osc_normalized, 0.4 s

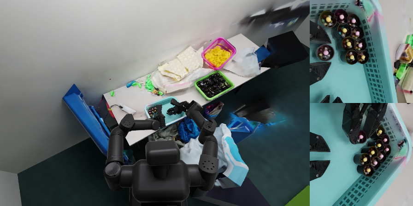R 607 -95 41, 15 60 -79, 97 -24 0, 17. L 574 1 36, 61 9 -79, 15 -99 0, 37. Camera -103 25 1388, 51 0 -86, 1 -100 0

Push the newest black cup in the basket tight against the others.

[0.000, 0.000, 0.000, 0.000, 0.000, 0.000, 0.70, -0.048, -0.005, 0.273, 0.000, -0.001, -0.001, 0.30]
